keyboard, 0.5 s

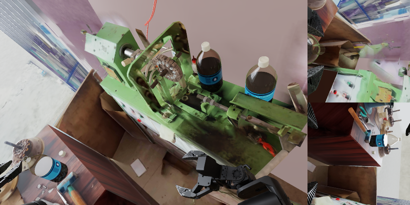R -152 763 204, -86 44 27, 30 1 95, 94. L -825 671 273, 14 49 86, 99 0 -16, 56. Camera 961, -25 80 55, 95 30 0

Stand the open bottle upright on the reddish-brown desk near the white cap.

L> a1 r9 s6
